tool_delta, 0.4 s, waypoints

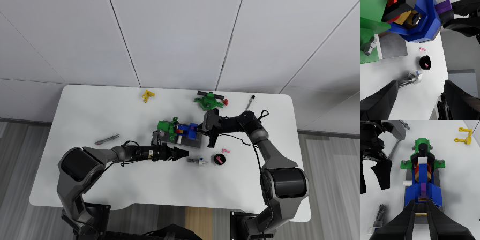R 77 824 295, -71 69 12, 18 1 98, 16. L 4 872 209, 91 40 9, 41 -87 -27, 70. Camera 958, -1 92 38, 100 1 0

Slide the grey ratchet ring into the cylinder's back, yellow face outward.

R500504499498499499484 L500500500500500500501
